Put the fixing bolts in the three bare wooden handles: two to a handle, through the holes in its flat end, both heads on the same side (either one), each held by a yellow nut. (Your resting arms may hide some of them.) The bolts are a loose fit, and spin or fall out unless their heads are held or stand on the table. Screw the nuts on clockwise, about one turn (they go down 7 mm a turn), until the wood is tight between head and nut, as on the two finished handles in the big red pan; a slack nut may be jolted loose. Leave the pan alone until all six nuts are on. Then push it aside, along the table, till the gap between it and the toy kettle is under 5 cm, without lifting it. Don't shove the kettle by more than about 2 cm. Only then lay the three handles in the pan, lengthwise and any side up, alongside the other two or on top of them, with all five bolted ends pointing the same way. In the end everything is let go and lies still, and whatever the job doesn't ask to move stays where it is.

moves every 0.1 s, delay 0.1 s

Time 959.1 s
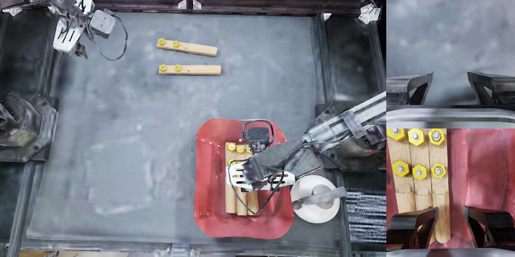C573 R546698268512599499401512505033 L436679357515599501526495597048

R479445529499485504500
R471465551499476505500
R465482566499471506500
R464488570499470506500
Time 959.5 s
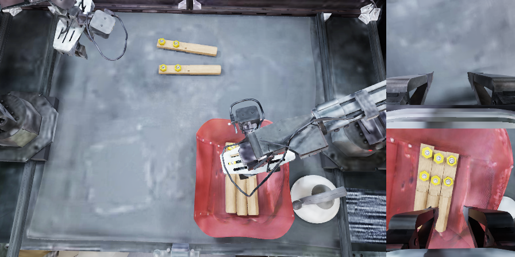C573 R541684278511599499402511481033 L436679357515599501526495597048

R464491569499469506505
R464494569499469506505
R463494570499469506505
R463494571499469505500
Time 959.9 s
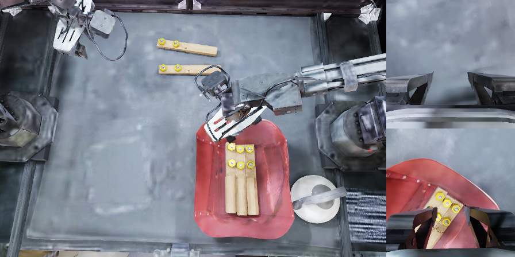C573 R532683302506600500418505443037 L436679357515599501526495597048

R463494571499469505500
R464493571499469505500
R464493571498469505500
R464493571498469504500
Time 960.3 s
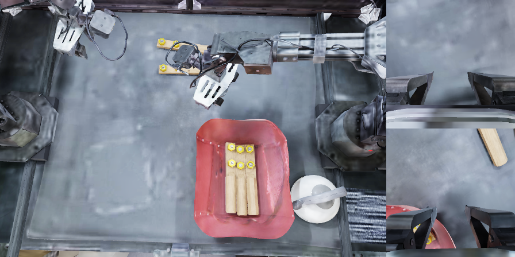C573 R522683327504600498449500414039 L436679357515599501526495597048

R465496571498469504505
R466498570498469504505
R473515554499478504500
R480530537499486504500
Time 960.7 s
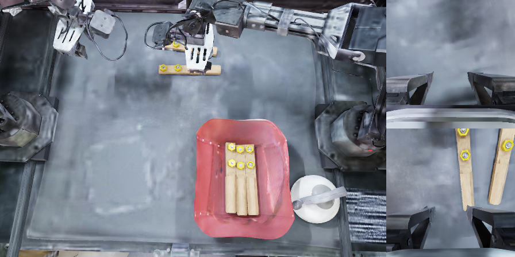C573 R512686351503600495487495401043 L436679357515599501526495597048

R487529519500493504500
R490520509501497504500
R493506505501499503500
R496499504
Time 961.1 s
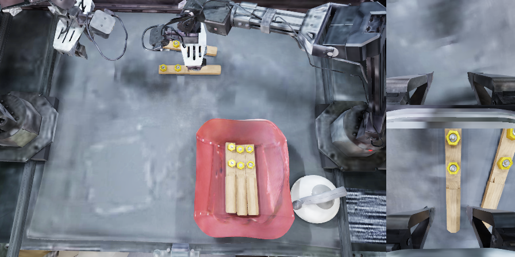C573 R509697358502600494496494400043 L436679357515599501526495597048

R497494503
R497492503
R496492503
R496492503
R496492503
R497493503
R498493503
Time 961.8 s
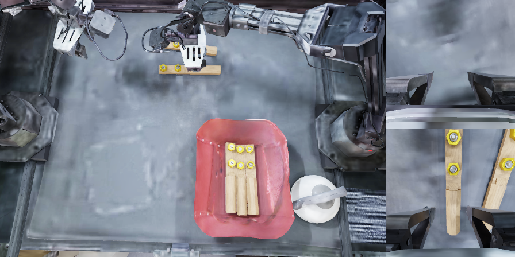C573 R509698358503600494497494400043 L436679357515599501526495597048

R498493503
R498494502
R499495500
R499497500
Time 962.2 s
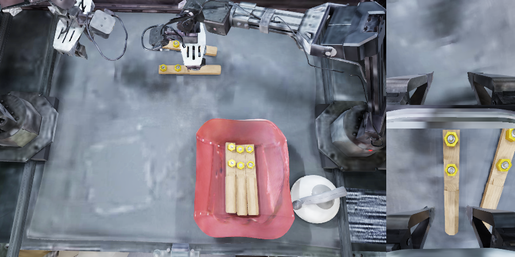C573 R509697358502600494496494400043 L436679357515599501526495597048

hold
hold
hold
R500507500
R500513499
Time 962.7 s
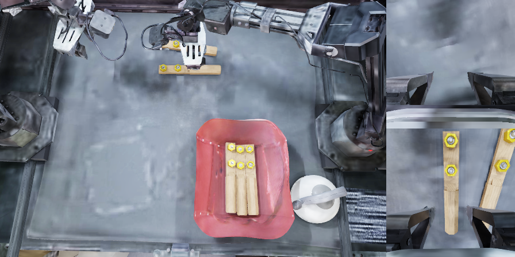C573 R508696359501600495496495400043 L436679357515599501526495597048

R500525499
R503539498
R505541497
R506536496499501497500
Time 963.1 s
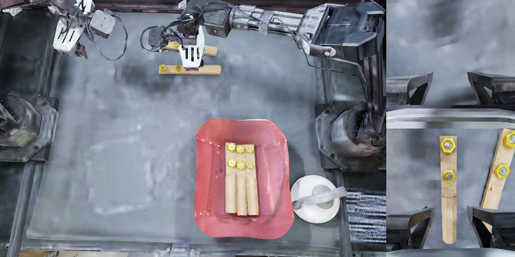C573 R507701359498600496497496400043 L436679357515599501526495597048

R506526496499500497500
R507520496498500496500
R507517496498500496500
R507515496498500496500
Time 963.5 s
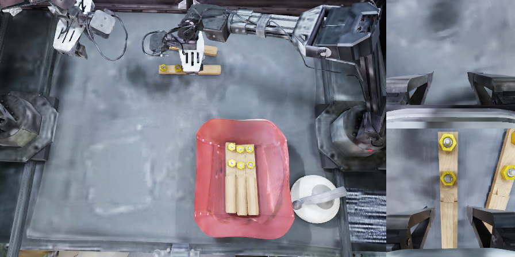C573 R507705359497600496496496400043 L436679357515599501526495597048

R507514496498500496500
R506514496498500496500
R505511496499500497500
R504507498
